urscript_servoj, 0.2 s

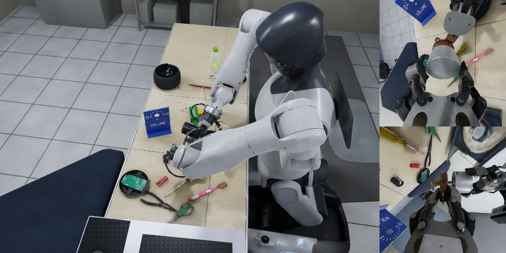R joints 64 -97 -53 -117 -62 26 13, 377 157 205, 41 80 -44, -24 56 79, 15. L joints -84 -66 101 -108 32 -34 43, 402 239 237, 23 -58 -78, -95 6 -32, 78. Camera 291 835 1122, 9 -64 -76, -99 -15 1
servoj([1.1248, -1.6949, -0.9239, -2.0442, -1.0735, 0.4561, 0.2273]) # right
rq_move(223) # right
servoj([-1.4637, -1.1593, 1.7669, -1.8878, 0.5558, -0.5907, 0.7516]) # left
rq_move(89) # left

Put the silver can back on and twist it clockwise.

rq_move(255) # right
servoj([-1.4504, -1.1631, 1.7594, -1.8936, 0.5447, -0.5777, 0.7407]) # left
rq_move(175) # left
